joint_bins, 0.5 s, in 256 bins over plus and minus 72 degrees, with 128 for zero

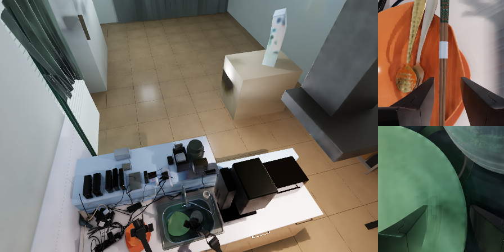R joints 22 150 87 7 -6 58, 500 -23 -152, 48 31 -82, -42 -74 -52, 39. L joints 19 128 129 -69 6 16, 495 395 152, 38 2 -93, 2 -100 -1, 24. Camera -65 126 2064, 64 -16 -75, -25 -97 0

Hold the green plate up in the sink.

128 128 128 128 128 128 0 128 128 129 127 128 128 75
